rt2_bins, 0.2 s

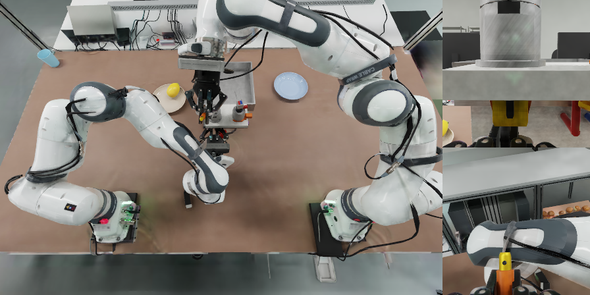R 236 79 416, -82 11 -56, 17 98 -6, 14. L 347 55 187, 100 2 2, 2 -100 0, 9. Camera -54 20 937, 35 1 -94, -1 -100 -1

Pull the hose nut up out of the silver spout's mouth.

0 128 128 128 128 128 128 255 128 128 128 128 128 128 254
